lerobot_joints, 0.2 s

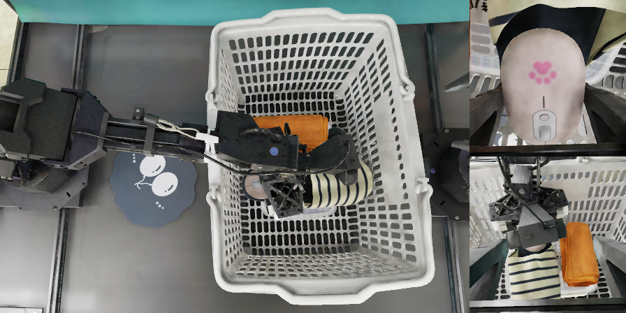R joints -7 -64 38 9 47 -8, 0 -251 391, 0 93 -36, 100 0 0, 63. L joints -5 34 -28 1 86 -19, -42 -43 138, 1 2 -100, -97 -24 -2, 58. Camera -157 0 799, 24 5 -97, 3 -100 -4
{"right_j1.pos": -7.2, "right_j2.pos": -64.0, "right_j3.pos": 38.5, "right_j4.pos": 9.0, "right_j5.pos": 47.5, "right_j6.pos": -8.4, "right_grip.pos": 99, "left_j1.pos": -5.2, "left_j2.pos": 33.9, "left_j3.pos": -28.5, "left_j4.pos": 0.7, "left_j5.pos": 85.6, "left_j6.pos": -18.7, "left_grip.pos": 91}

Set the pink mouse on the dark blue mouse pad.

{"right_j1.pos": -7.2, "right_j2.pos": -64.0, "right_j3.pos": 38.5, "right_j4.pos": 9.0, "right_j5.pos": 47.5, "right_j6.pos": -8.4, "right_grip.pos": 99, "left_j1.pos": -5.5, "left_j2.pos": 29.0, "left_j3.pos": -32.5, "left_j4.pos": 1.2, "left_j5.pos": 89.6, "left_j6.pos": -18.7, "left_grip.pos": 26}
